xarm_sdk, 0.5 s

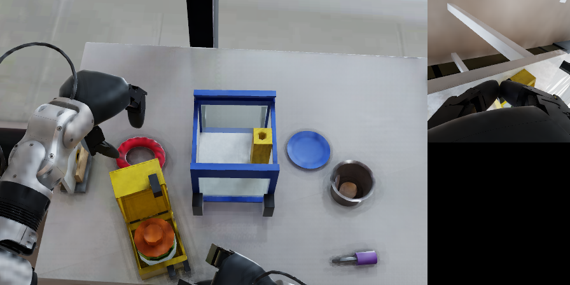R 189 37 31, 31 58 -75, -14 81 57, 0, tips -12 84 123, -13 90 118, -50 42 51. L 379 140 120, -6 -14 -99, 85 -53 3, 43, tips -3 49 122, 0 103 125, 41 35 57. Camera 6 4 773, 49 1 -87, 1 -100 -1
right.set_servo_cartesian([189.0, 37.1, 31.4, 142.7, 19.6, 175.4])
right.set_gripper_position(0)
right.move_thumb(-12.0, 84.1, 123.1)
right.move_index(-13.1, 89.9, 118.3)
right.move_middle(-49.7, 42.0, 51.5)
left.set_servo_cartesian([379.2, 140.0, 119.9, 178.4, 8.5, 57.6])
left.set_gripper_position(356)
left.move_thumb(-3.4, 48.9, 122.4)
left.move_index(0.0, 103.0, 125.3)
left.move_middle(41.3, 34.9, 57.2)

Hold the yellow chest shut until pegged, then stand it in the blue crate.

right.set_servo_cartesian([192.4, 59.3, 17.9, 141.7, 8.9, 174.6])
right.move_thumb(-12.0, 84.2, 123.1)
left.set_servo_cartesian([380.2, 134.8, 94.6, 178.4, 8.5, 57.6])
left.set_gripper_position(342)
left.move_thumb(-3.5, 49.1, 122.4)
left.move_index(-0.2, 102.2, 125.2)
